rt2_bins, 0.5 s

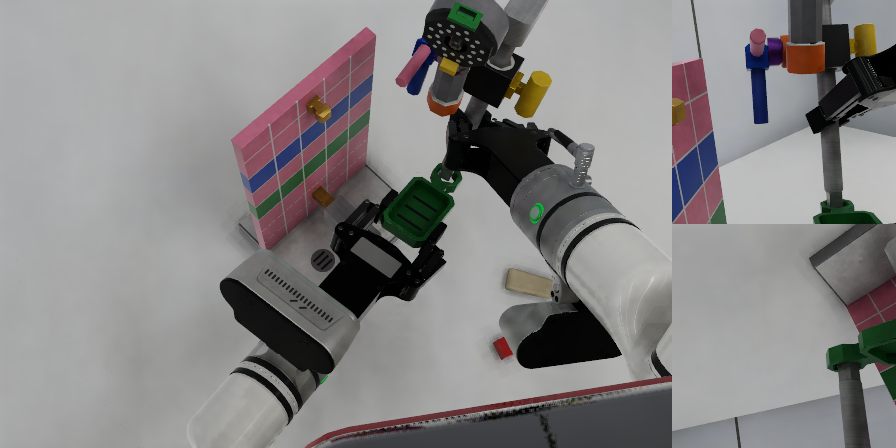R 410 -113 210, 80 14 -58, -1 98 21, 16. L 347 -51 153, 67 -68 -30, -71 -70 -1, 46. Camera 100 55 831, 35 -6 -93, -16 -99 0

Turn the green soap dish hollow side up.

0 128 128 128 128 128 128 255 128 128 132 128 128 128 255
